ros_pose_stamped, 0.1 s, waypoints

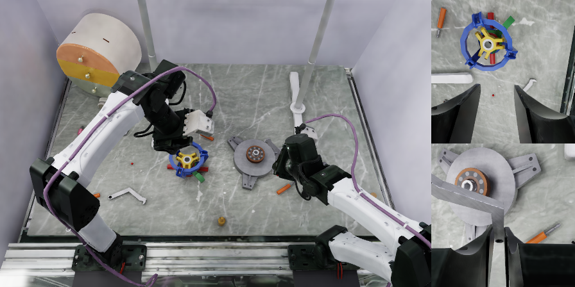R 255 -184 97, 70 13 -70, -11 -95 -28, 13. L 255 120 224, 1 -42 -91, -100 8 -5, 44. Camera -175 42 954, 51 -4 -86, -1 -100 4
right_pose: {position: {x: 0.2549, y: -0.1845, z: 0.0968}, orientation: {x: -0.916, y: 0.105, z: -0.370, w: 0.113}}
right_gripper: {position: 0.0127}
left_pose: {position: {x: 0.2551, y: 0.1201, z: 0.2238}, orientation: {x: 0.659, y: -0.720, z: 0.164, w: 0.143}}
left_gripper: {position: 0.0442}

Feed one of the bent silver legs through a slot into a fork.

right_pose: {position: {x: 0.2700, y: -0.1588, z: 0.1245}, orientation: {x: -0.869, y: 0.119, z: -0.461, w: 0.136}}
right_gripper: {position: 0.0000}
left_pose: {position: {x: 0.2563, y: 0.0931, z: 0.2439}, orientation: {x: 0.673, y: -0.681, z: 0.225, w: 0.182}}
left_gripper: {position: 0.0453}
